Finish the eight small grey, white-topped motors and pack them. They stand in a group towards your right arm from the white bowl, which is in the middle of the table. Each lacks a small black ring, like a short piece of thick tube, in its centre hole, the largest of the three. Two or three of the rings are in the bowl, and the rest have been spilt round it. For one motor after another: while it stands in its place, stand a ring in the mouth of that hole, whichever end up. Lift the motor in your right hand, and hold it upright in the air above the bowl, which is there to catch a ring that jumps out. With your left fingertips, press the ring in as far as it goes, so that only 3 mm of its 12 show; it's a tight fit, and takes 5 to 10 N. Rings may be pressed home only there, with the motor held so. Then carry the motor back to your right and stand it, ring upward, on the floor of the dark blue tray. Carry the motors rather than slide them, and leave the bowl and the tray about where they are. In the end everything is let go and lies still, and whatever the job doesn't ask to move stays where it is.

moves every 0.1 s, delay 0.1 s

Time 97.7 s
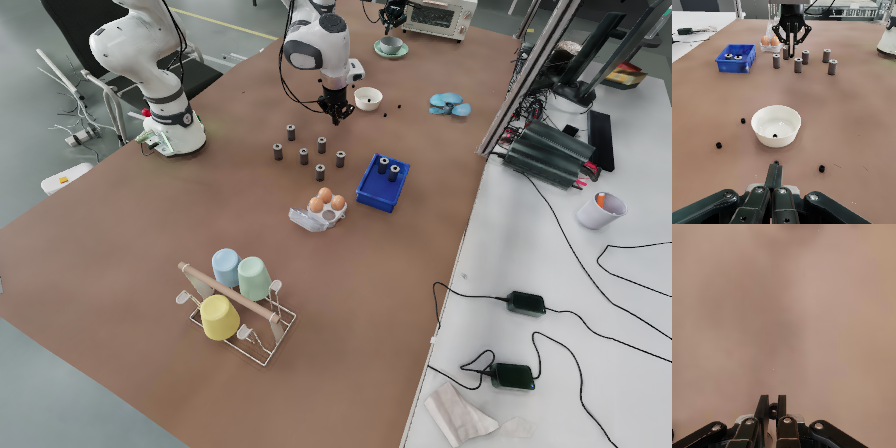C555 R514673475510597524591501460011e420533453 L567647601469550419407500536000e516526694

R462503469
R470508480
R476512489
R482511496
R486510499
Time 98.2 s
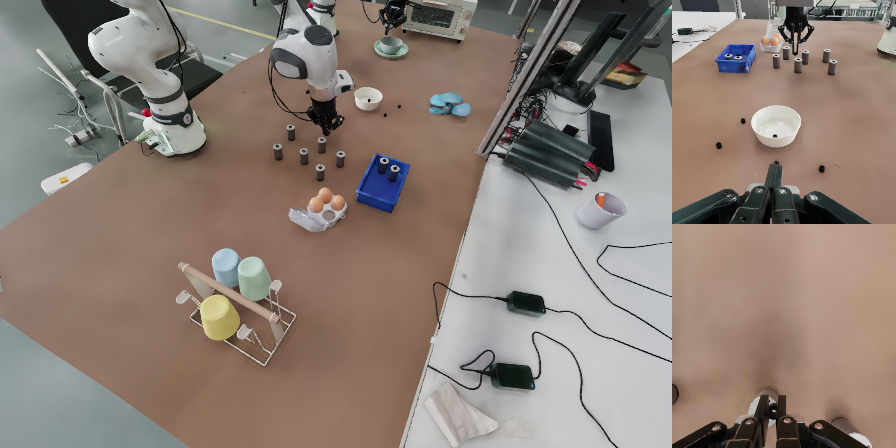C555 R506677466510597523591500460011e416532452 L566647601469550419407500536000e516526694

R488507500
R490505500
R491503500
R491502500
R491502500
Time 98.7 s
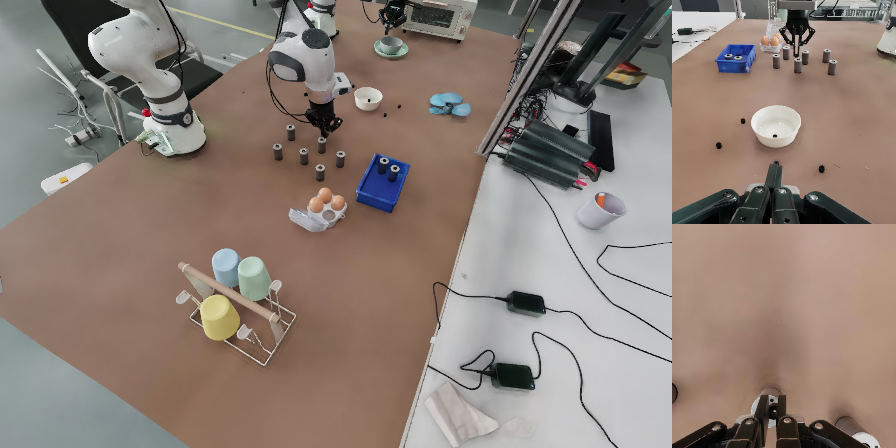C555 R506678466510597523591500459011e417532451 L566647601469550419407500536000e516526694

R491502500
R491502500
R491502500
R491502500
R491501500
R493500500
R496498500
R498497500
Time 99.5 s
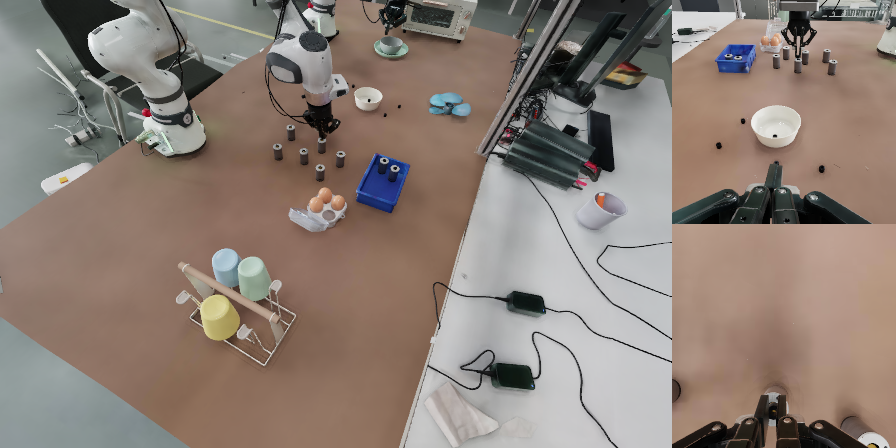C555 R504680465510597524592500460011e417532451 L566647601469550419407500536000e516526694

R498497500
R498497500
R498497500
R498497501
R498497501
R498497500
R498497500
R498497500
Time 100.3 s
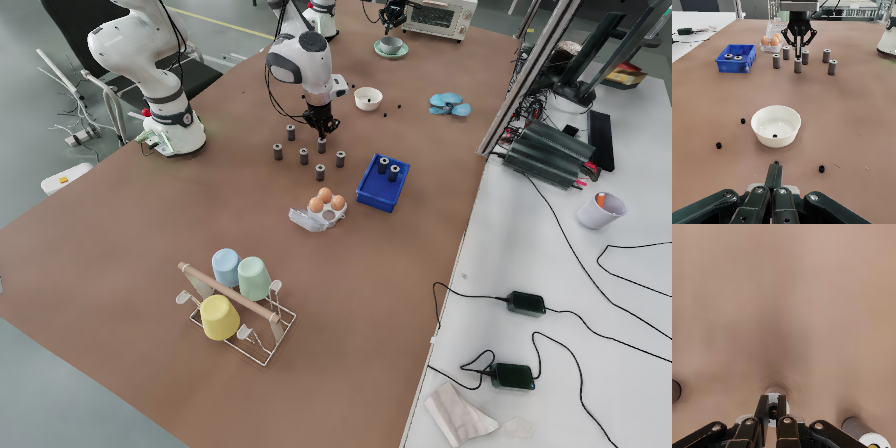C555 R504680466510597524592500460011e417532451 L566647601469550419407500536000e516526694

R498497500
R498497500
R498497499
R499497499
R499497499
R499497499
R499497499
R499498499
R499499499
R499500499
R499502499
R499503499
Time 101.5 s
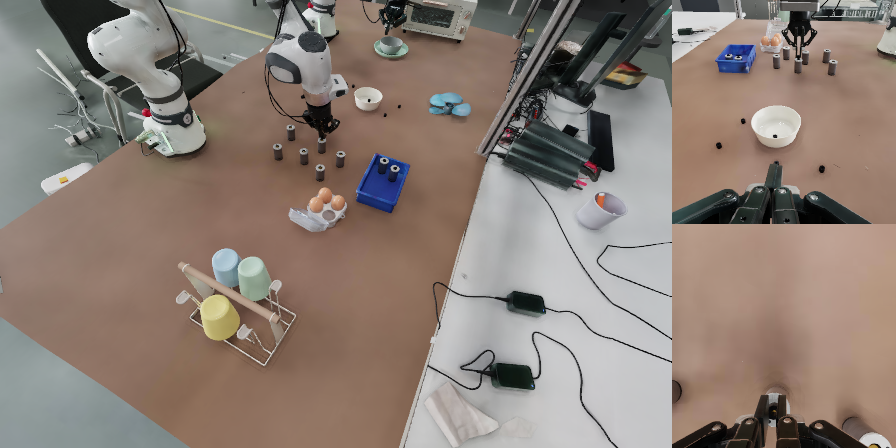C555 R503680466510596524592500460011e417532451 L567647601469550419407500536000e516526694

R499504499
R499504499
R500505499
R500504499
R501504500
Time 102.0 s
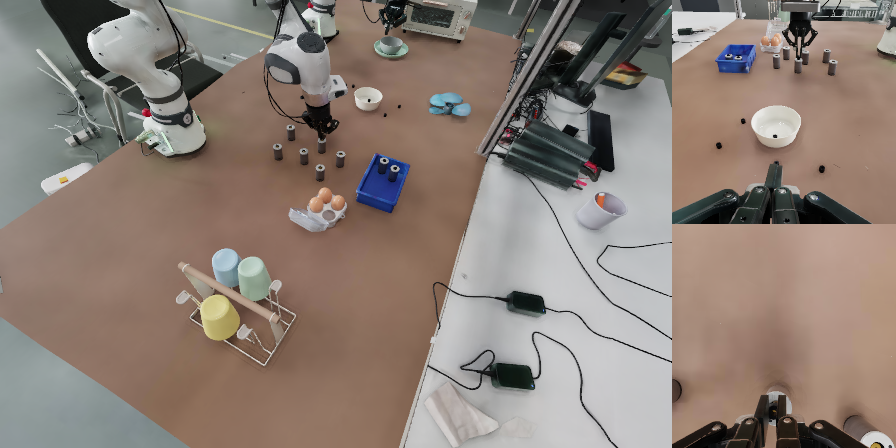C555 R503680465511597524592500460011e417532451 L567647601469550419407500536000e516526694

R501504500
R501504500
R501504500
R501504500
R501504500
R501503500
R501503500
R501503500
R502503500
R502503500
R502502500
R502502499
R502501499
R502501499
R502501499
R502501499
R502501499
R502501499
R502501499
R502501500
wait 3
R501500500500500500539
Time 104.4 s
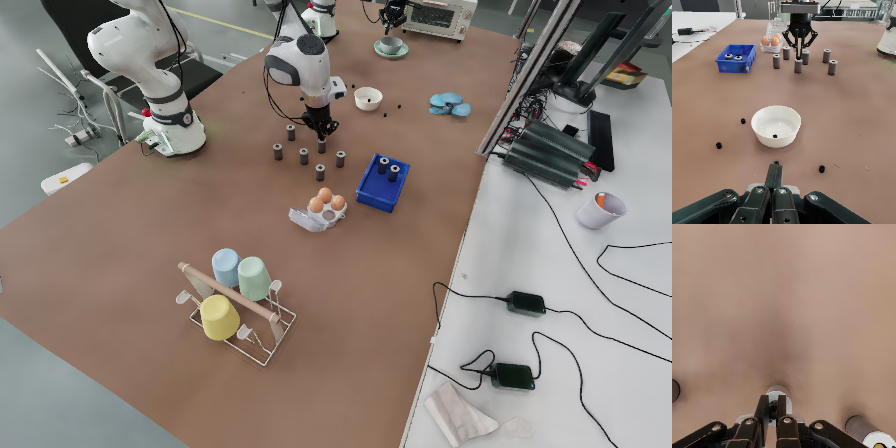C555 R503681465511596524591500460011e417532451 L567647601469550419407500536000e516526694

R501500500500500500539
R501500500500500500539
R501499500500500500527
R501499500499500500513
hold
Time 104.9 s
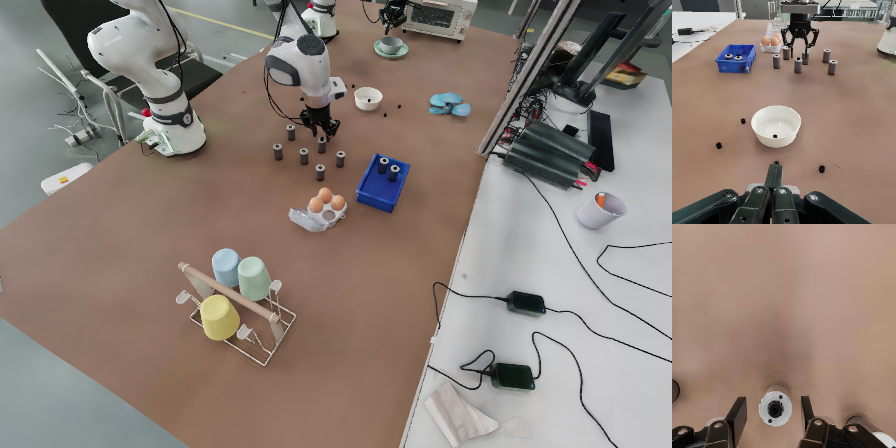C555 R503681465511596524591500459050e417532450 L567647601469550419407500536000e516526694

hold
hold
hold
hold
hold
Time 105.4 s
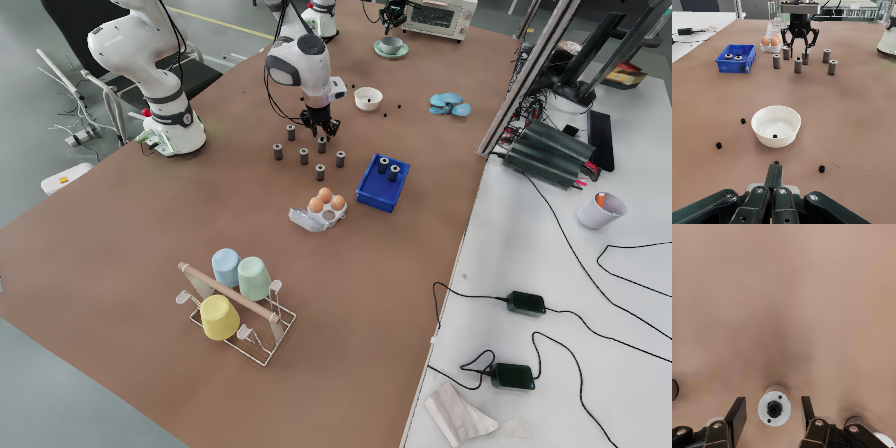C555 R503681465511597524592500460051e418533450 L567647601469550419407500536000e516526694

hold
R500503500505501498500
R500506499509500496500
R499506499509500496500
R498508499511500496500
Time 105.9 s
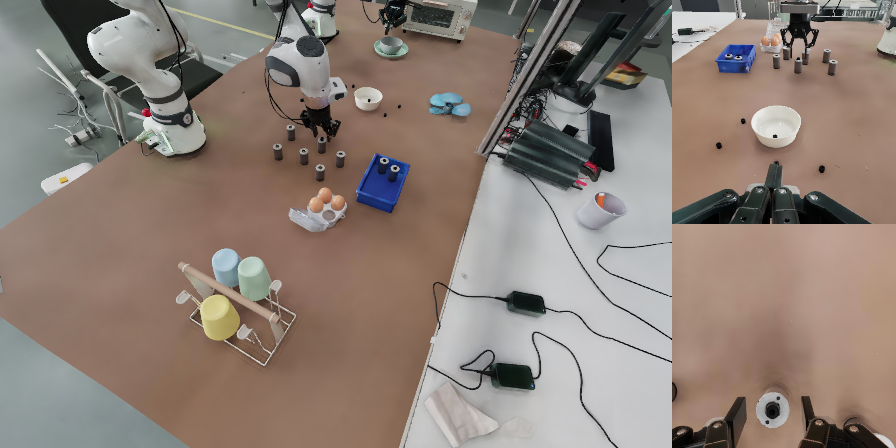C555 R503682465512596526592500460051e418533449 L567647601469550419407500536000e516526694

R498509501513501495500
R499507503512500495500
R500507503513500494500
R500507503514501494500
R501505504513501494500
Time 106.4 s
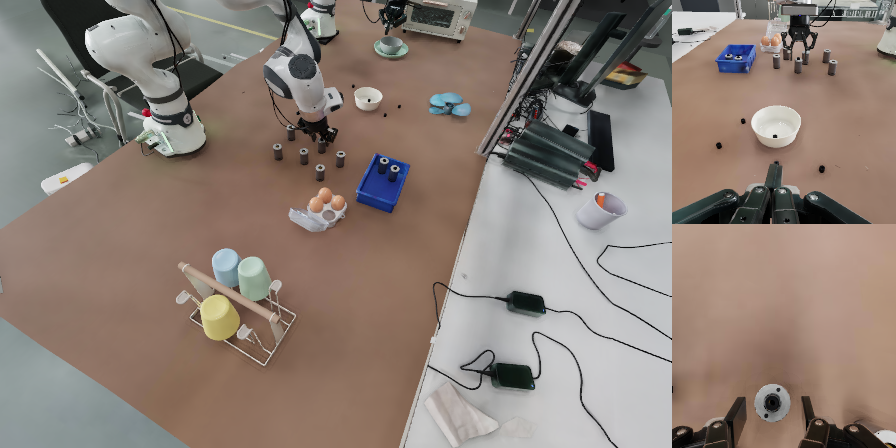C555 R502685464516591538592501460051e419535441 L567647601469550419407500536000e516526694

R503502504509501495500
R504499505506501496500
R505497506504501497500
R504495507503500497500
R504495506503500497500
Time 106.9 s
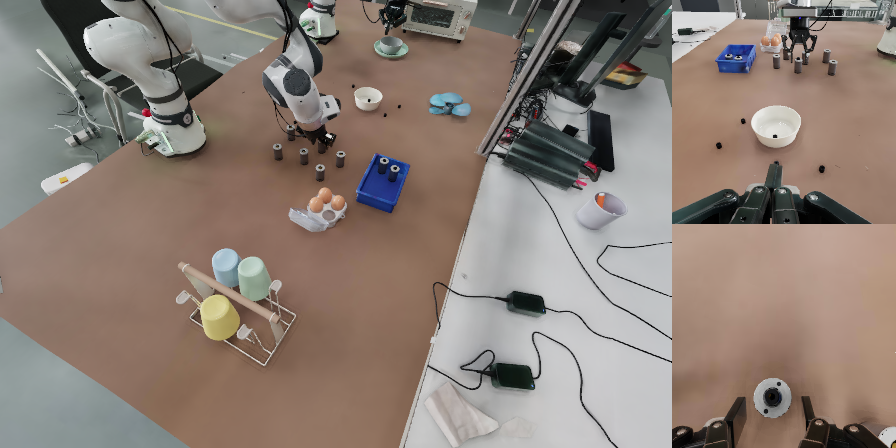C555 R502687463518588544592501460051e420538435 L567647601469550419407500536000e516526694

R503495505503501497500
R503495505503501497500
R502496504503501497500
R502496504503501498500
R502496504503501498500
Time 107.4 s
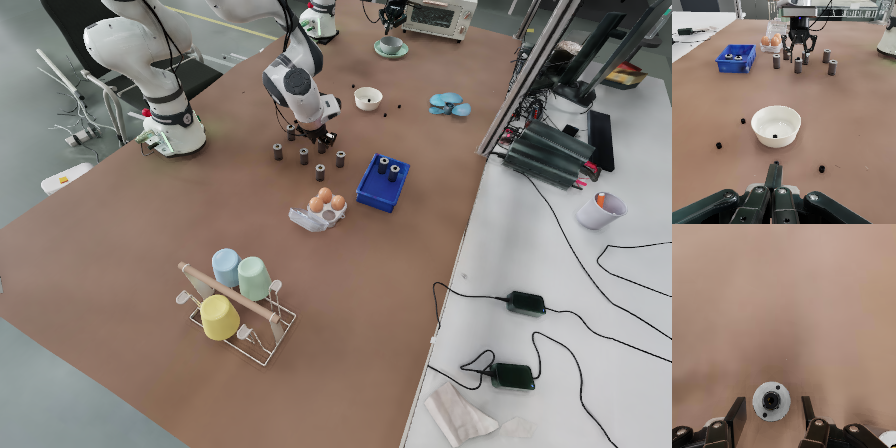C555 R502687464518588544592501460051e420538435 L567647601469550419407500536000e516526694

R502496504503501498500
R502496504503501498500
R502496504503501498500
R502496504503501498500
R501496503503500498500
R500498502
hold
R499500502
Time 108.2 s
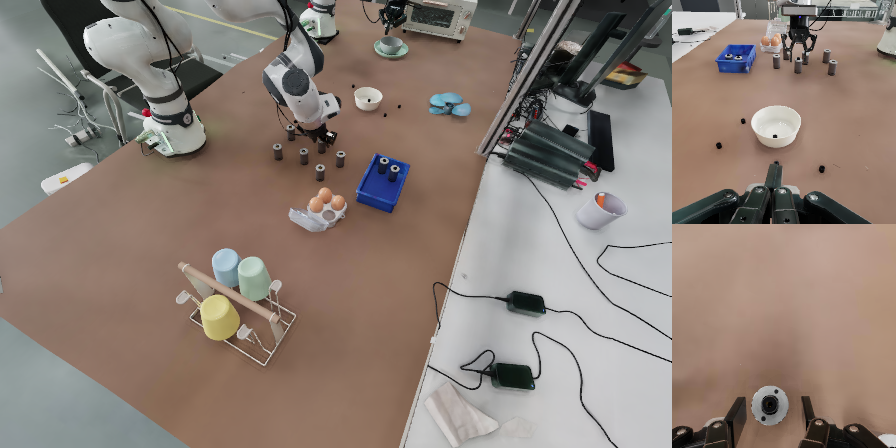C555 R503686464520587545592500460051e419538434 L567647601469550419407500536000e516526694

R499500502
R499499502
R499499502
R499499502
hold
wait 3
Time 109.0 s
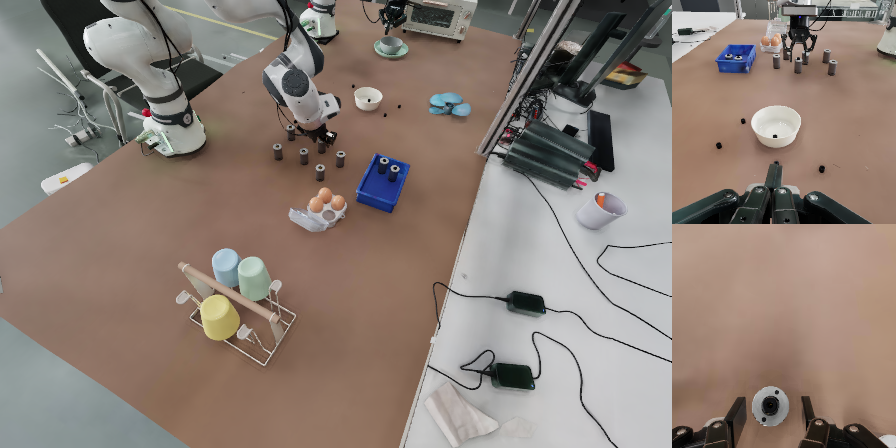C555 R503686464520587546592500460051e419538434 L567647601469550419407500536000e516526694

hold
R499500501500500500460
R499500500500500500460
R499500500500500500460
R499500500499500500468
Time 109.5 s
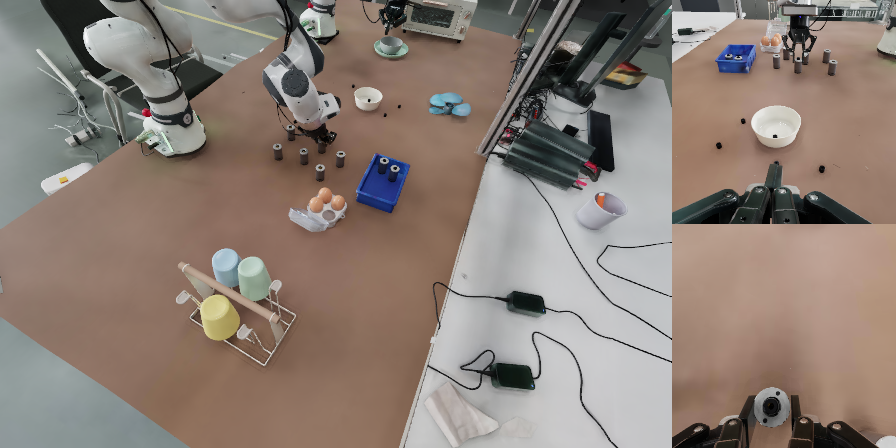C555 R503686465520586546592500460031e419538434 L567647601469550419407500536000e516526694

R499501500499500500470
R499501500499500500470
R499500500499500500470
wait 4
R497490499
R495480498
R495462497
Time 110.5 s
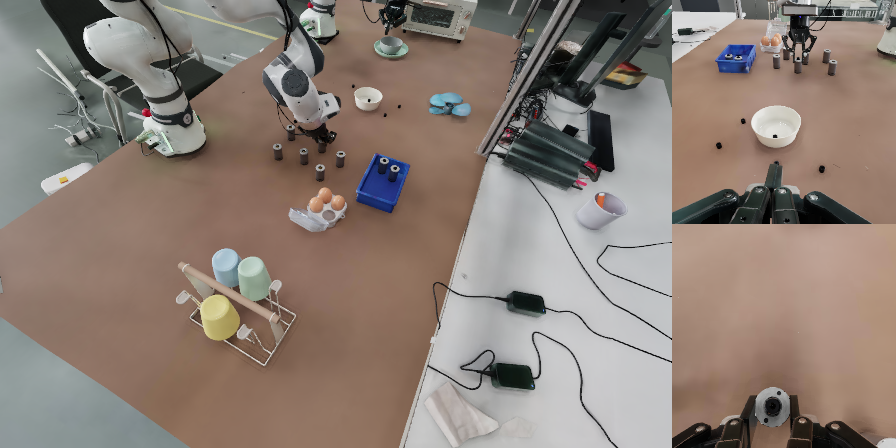C555 R503686465520586547592500460030e418537435 L567647601469550419407500536000e516526694

R494446495
R495438496497499501490
R497437498495498501490
R505448512494499501490
R514460524495500501490
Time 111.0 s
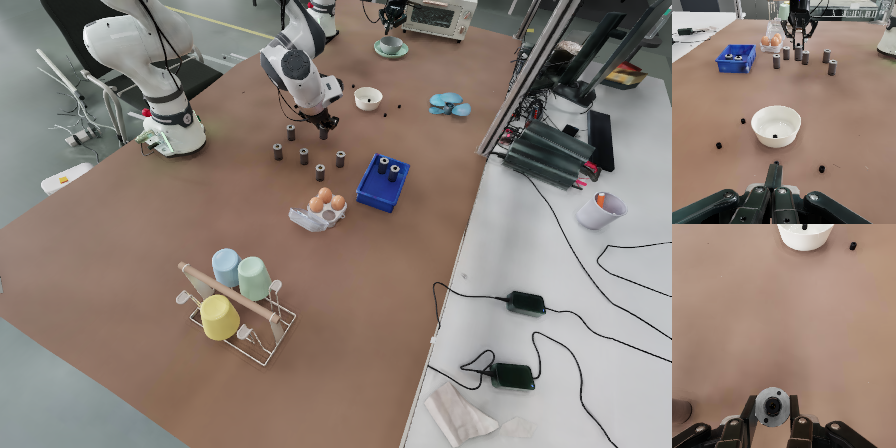C555 R504670467520584550593500462030e411531443 L567647601469550419407500536000e516526694

R526475543496500501490
R535487556497499501490
R543494564497498501490
R549500570498497501490
R553504572 L497500489498501501500
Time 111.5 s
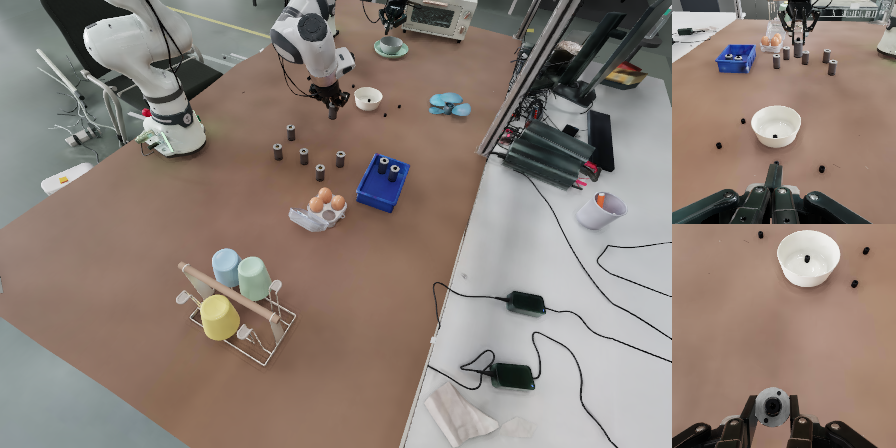C555 R513661486518587546594499465030e411530452 L567647601469550419407500536000e516526693

R556508571501498501490 L493499478495501502500
R556510567501498501490 L489500461493502503500
R556510564 L487504448492504503500
R553509559500498500490 L484508434491506504500
R551508556 L482512424491507504500
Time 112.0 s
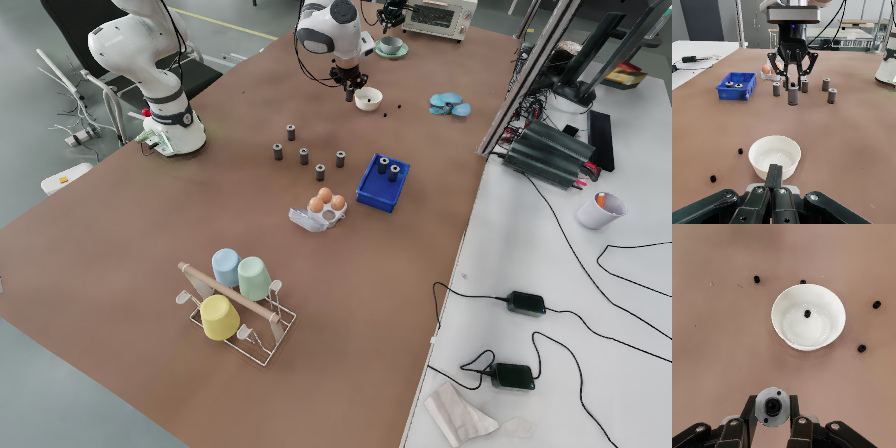C555 R529662514515586549595501469030e428539451 L562642590466536413407499536000e515527684

R546507549498499500490 L482516423491507504500
R542507544498499500490 L483516425491507504500
R537506538497499500490 L486514432490506504500
R533506533497499500490 L488509438490505504500
R529506526497499501490 L490508445491505504500e506533456
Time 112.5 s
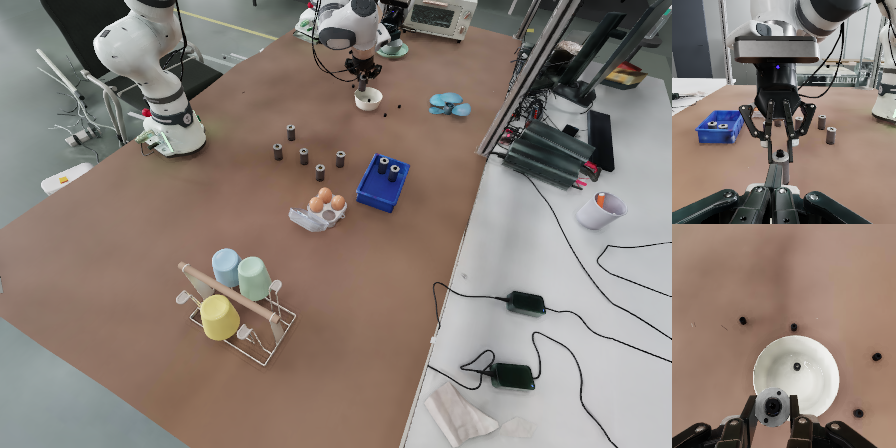C555 R542663534515585551596500471030e440549457 L553642562459519411409499542000e512537656

R525505521496499501490 L491508450491504504500
R521505514496499500490 L493513459492504504500
R518505510496500500490 L494519466493503503500
R513505504496500500490 L497525476495503502500
R510505500495501500490 L498528484497503501500
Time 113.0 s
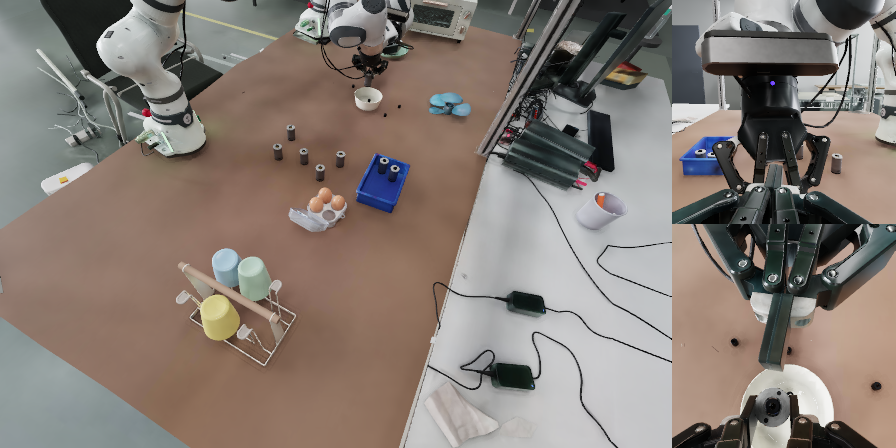C555 R548663542514585552596501473030e445554461 L549645545455506411411500545000e514547644

R508504497495501500490 L500525490
R507504497495501500490 L500520493
R506504497495501500490 L500512495
R505504497495500500490 L500507496
R505504497495500500490 L499504497
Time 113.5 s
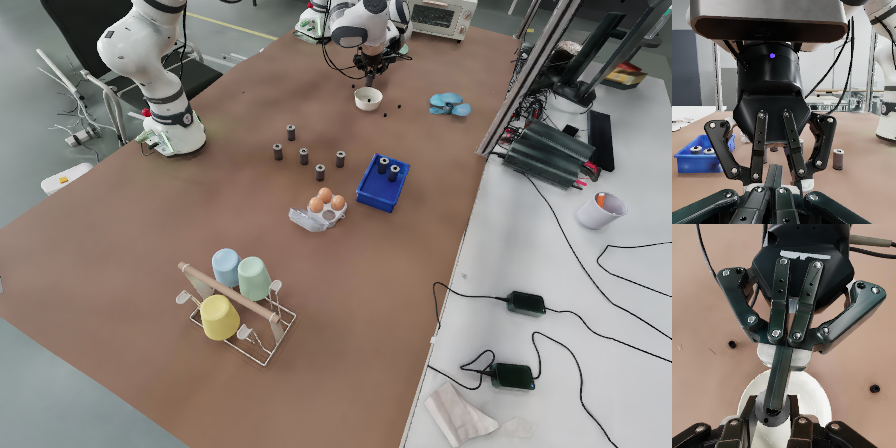C555 R549663543514585552596501473030e446555462 L549652542454504412411500547000e516554638

R505504497495500500490 L499503497
R506504497495501500490 L499503498
R506504497495501500490 L499504498
R505503498496501500490 L499504498e496505495
R504503499497500500490 L499504498
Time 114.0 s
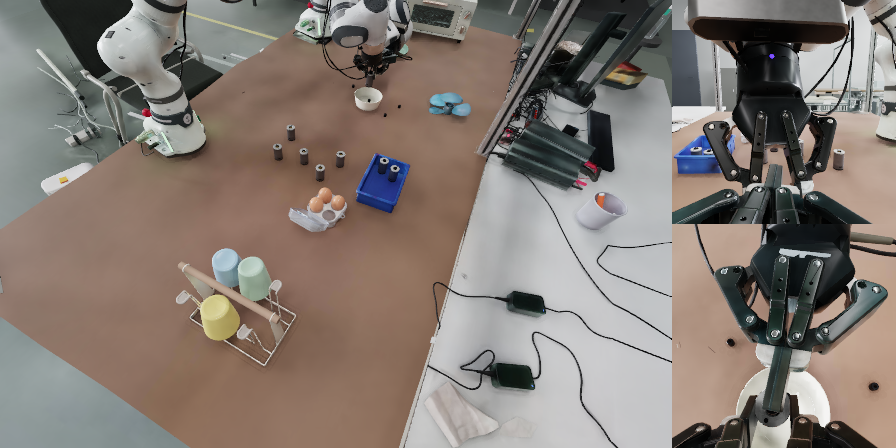C555 R549664542514585550596501472030e446555462 L549651542453503412412500547000e516555638

R504503498 L499504498
R504503498 L499505499
R504503498 L498505499
R504503498 L499505499
R503502499 L499504499
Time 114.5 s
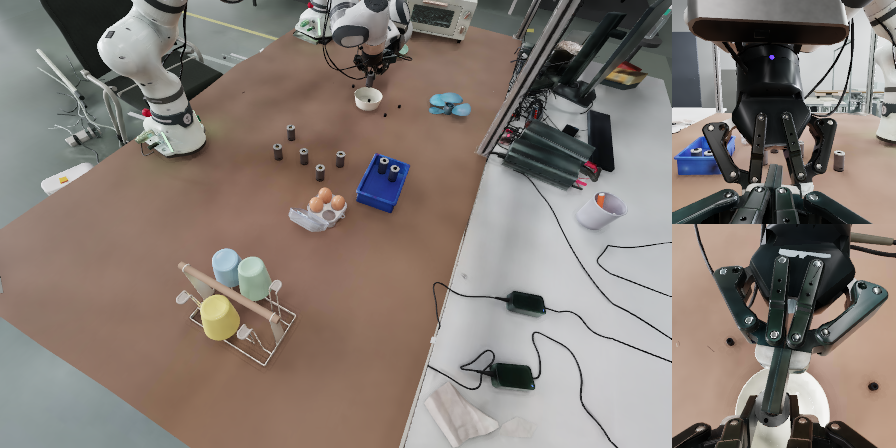C555 R549664542513586550596501473030e446555463 L549651542453503412411500547000e516555638

R502501500 L499504499
L499503499
L499503499
L499503499
L499503499
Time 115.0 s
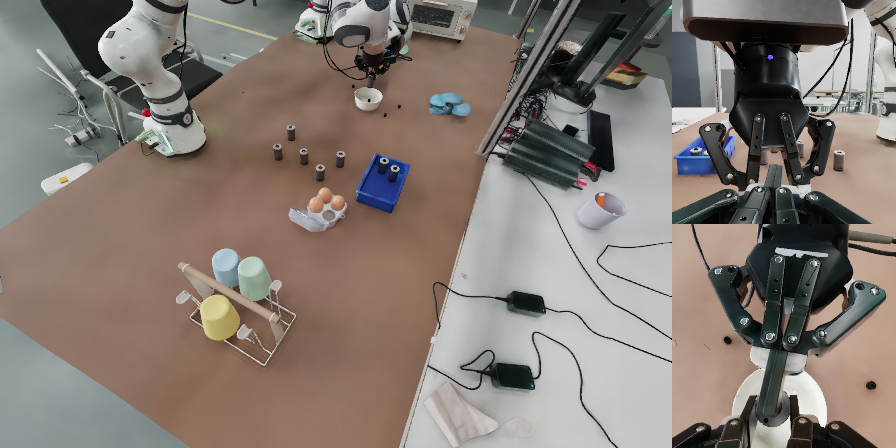C555 R550664542513586549596500473030e446556463 L549652542453503412412500547000e516555637

L499503499
L499504499
L499503499
L498502499
L499503499
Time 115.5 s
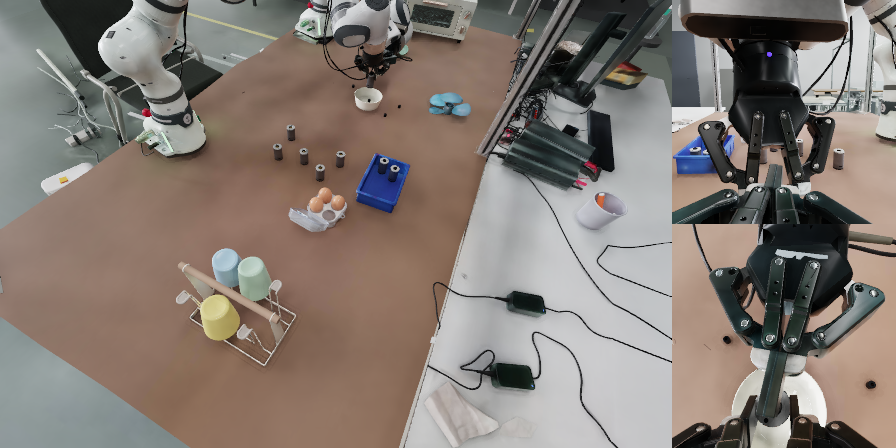C555 R550664542514587548596500472030e446556463 L549652541453503412412501547000e516556637

L499505500
L499507500
L499509500
L499510500
L499510499
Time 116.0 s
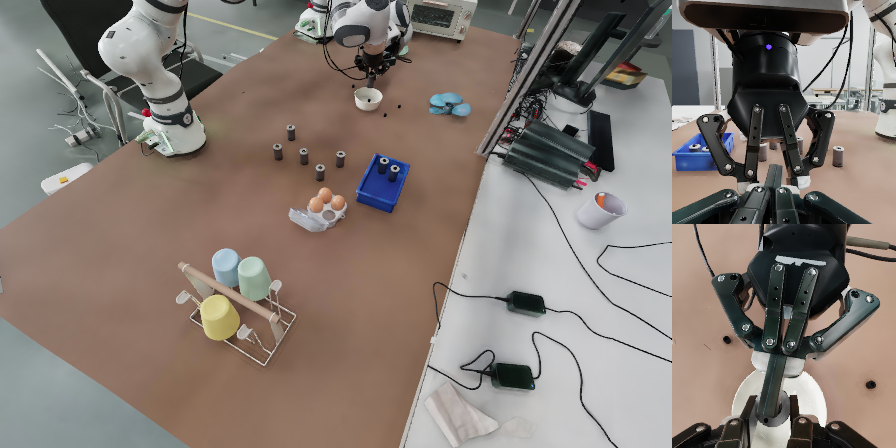C555 R550664542514587548596500472030e446556463 L549654542453504412412500547000e516557636

L499510499e494511491
L499510499e494511490
L498513500
L498517500
L499520501
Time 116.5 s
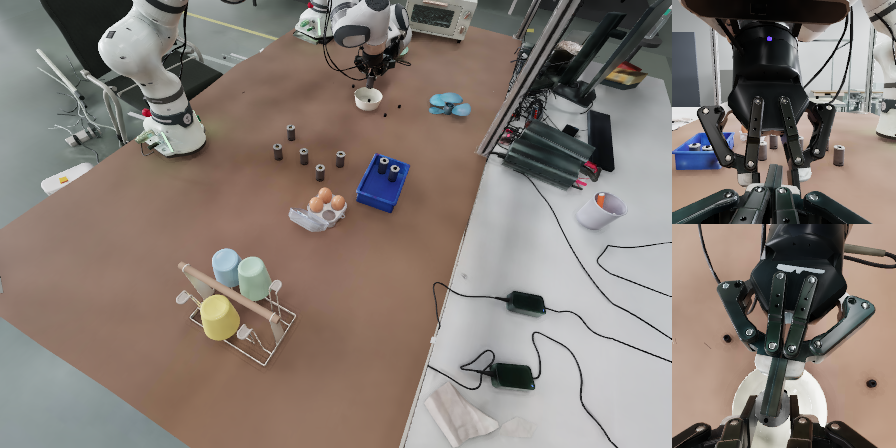C555 R550665542513587548596501473030e446556463 L549656541453502412412500547000e515560633

R501497501 L499524502
R501497501 L499526503
R501497502 L499529503503500499500e495519487
R502496502 L499530504503499499500e494521487
R502495502 L499534504504500498500
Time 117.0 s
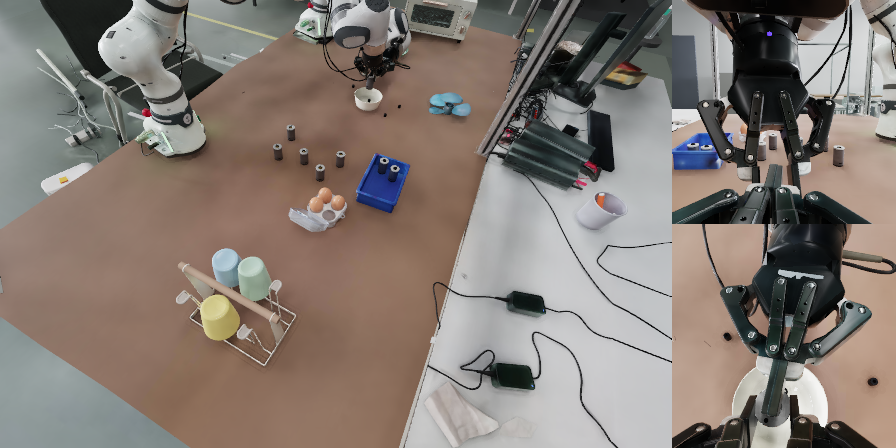C555 R550666542513587548596501473030e447556463 L549659541453499412412500547000e515564631

R502495502 L499533504505500498500
R502493502 L500535505506500497500
R503491503 L500536505506500497500
R503489503 L500537506506499497500e492520488
R504489503 L500539506506499497500e491522487
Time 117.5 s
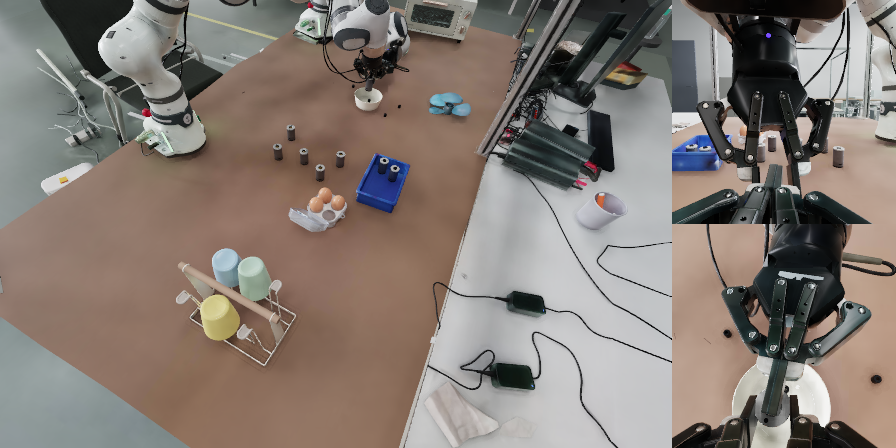C555 R549667541512587547596502473030e447557463 L549660541452497412412500548000e514567629

R504488504 L500542507507499497500
R504488504 L500544507508500497500
R504486504 L501543507509500497500
R505484505 L501541507509500497500e492519490
R505483505501501497490 L502539508509499497500e492518491
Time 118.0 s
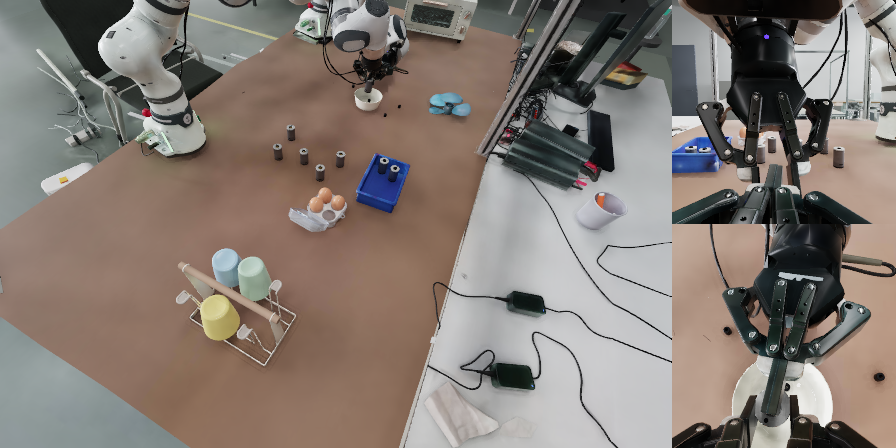C555 R549669541511587547596502473030e448557463 L548662540452496412412501548000e513570627

R505482505501501497490 L502539508509499497500
R505482505501501497490 L502539508509499498500
R505482505501501497490 L502539508510499498500
R505482505501501497490 L502539508510499498500
R505482505501501497490 L502539508510499498500
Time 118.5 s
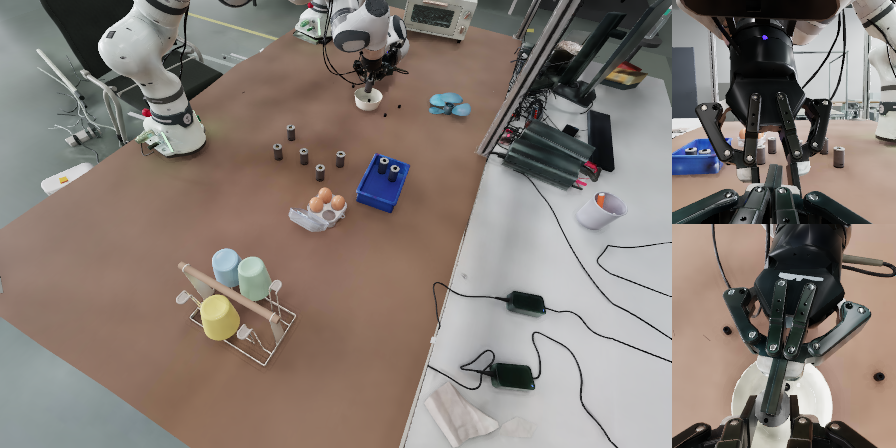C555 R549669541512587547596502473030e447557463 L548662540452495412412502548000e512571626

R504483505 L501539508510499498500
R503484504 L500540507510499498500
R501485504 L499542507510499498500
R501487504 L498544507511499498500
R500489504 L497545507512499498500
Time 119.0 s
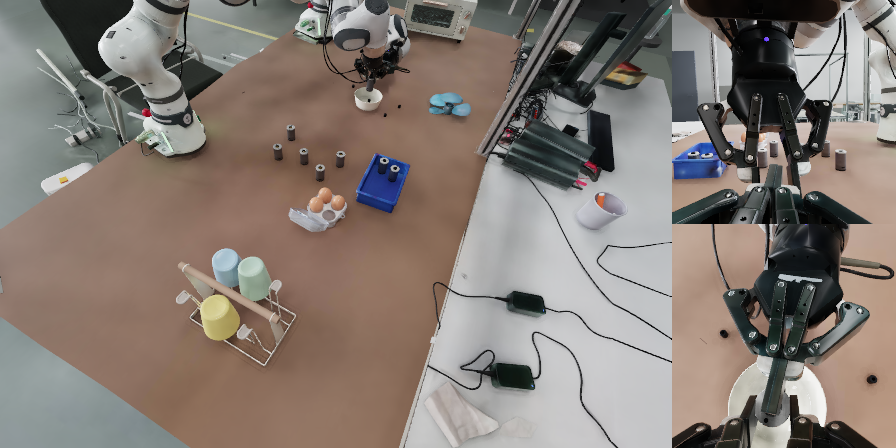C555 R550667541513587547596500472030e447557463 L549660541452494412412503548000e512571626

R500490504 L497546507512499498500
R500490504 L497546507512499498500
R500490504 L497536507512499498500
R500490504 L497527507512499498500
R499490504 L497517507512499498500
R499492504 L496510508512499499500
R497495504 L494503508512498499500
R495500504 L493499509511498499500e484477510
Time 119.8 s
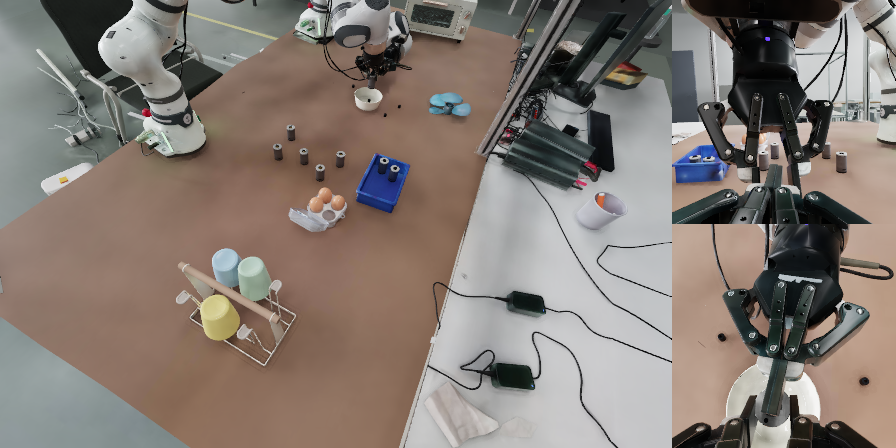C555 R551664541515587547596498472030e446556463 L550657540452495413412504548000e510569627

R494505503 L493492510511498499500e483471514
R493510501 L493486511511498500500
R493515487501499503490 L496483521513498499500
R493519472501500504490 L501481532515496499500
R493523447500501504490 L508484553517495498500
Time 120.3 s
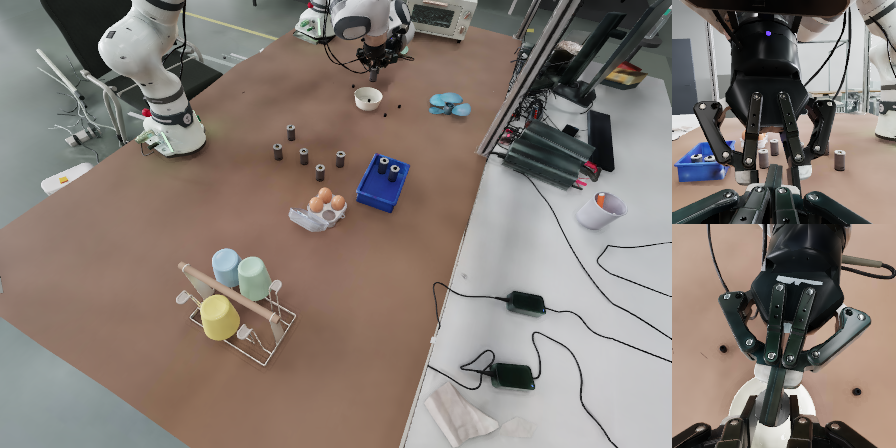C555 R552658543518586548596496471030e444553463 L551651542452503412413504548000e505563630

R491526427500501505490 L513488570518493498500
R487528410500500505490 L515491582518492498500
R483528402501499506490 L515493586518492498500
R480527400501499506490 L511495583517493498500
R479526401501499506490 L508496577515493498500e500451555
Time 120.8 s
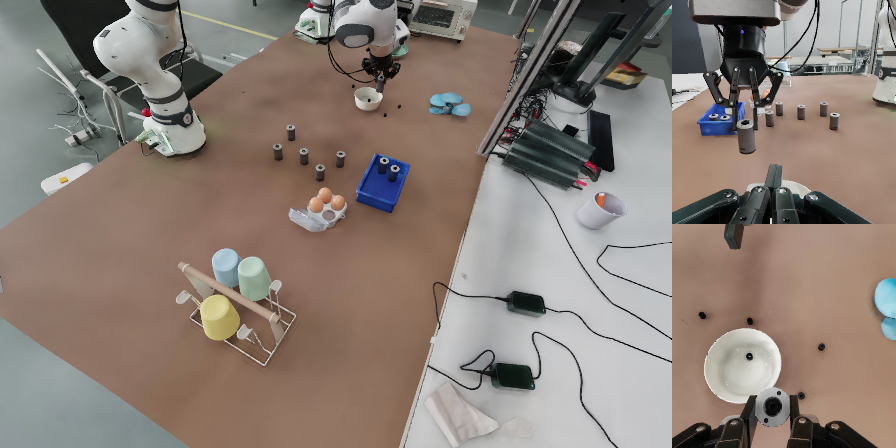C555 R557656514520586546594495467030e441551452 L561647569459529413410503543000e500548641

R478525405501500505490 L505498568513494499500e501457553
R479524408502500505490 L503499562512495499500
R479523410503500505490 L501499554510496500500
R480522410503499505490 L500501548509496500500
R481522412503499505490 L498503540508497501500
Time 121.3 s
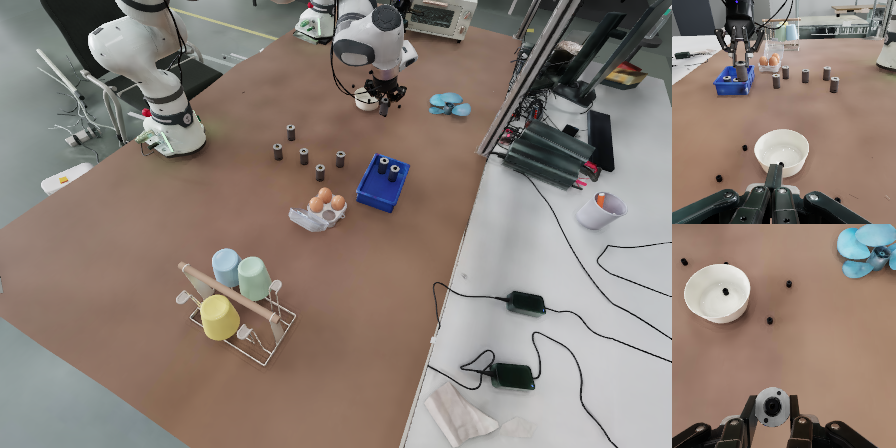C555 R557656481521587544593495464030e436548441 L566646589466543416408504539000e498539651

R484521415504499504490 L497505535507497502500
R487521422504499504490 L495505527506498503500
R488522426504499504490 L495506522505498503500
R490525435505499504490 L494506516504498503500
R492528441505499503490 L493507511504499504500
